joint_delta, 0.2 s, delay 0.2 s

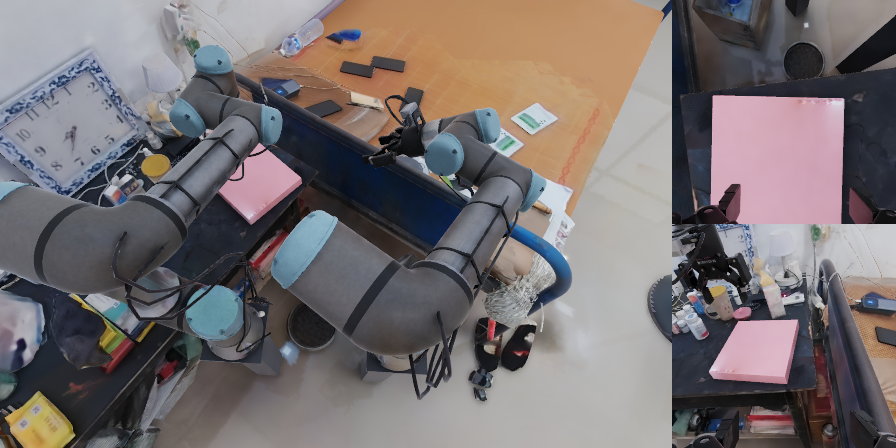R joints 55 -106 122 -89 -42 81, 438 -120 267, 26 72 -65, 86 -47 -18, 87. L joints 76 -95 113 -108 -90 -64, 458 244 201, 0 1 -100, -76 64 0, 88. Camera -196 -50 1042, 47 1 -88, 6 -100 2

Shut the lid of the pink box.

done
